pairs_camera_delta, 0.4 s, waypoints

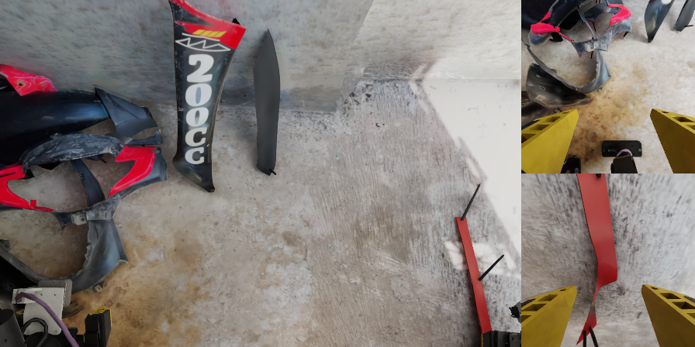R 574 393 887, 0 21 98, 100 7 -2, 83. L -328 242 662, -3 -23 97, 100 2 4, 94. Camera 1026, 5 -24 -97

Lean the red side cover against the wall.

R: position x=-7 y=+13 z=+12 rotation rx=-2.6 ry=-3.3 rz=+0.9 grip=-1 | L: position x=+0 y=+0 z=+0
